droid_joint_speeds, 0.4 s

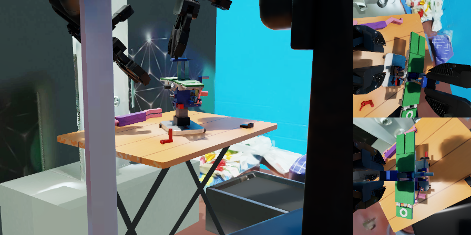R joints -98 -20 95 -100 63 -67 28, 379 42 236, 11 23 -97, -94 35 -3, 22. L joints -73 50 -95 -82 38 0 -57, 446 113 154, -13 -70 -71, -98 17 0, 29. Camera -696 858 311, 78 -60 -20, -61 -79 0

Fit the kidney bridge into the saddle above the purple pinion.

[0.07, -0.07, -0.01, -0.07, 0.17, 0.05, -0.11, 1.00, 0.00, 0.00, 0.00, 0.00, 0.00, 0.00, 0.00, 0.63]
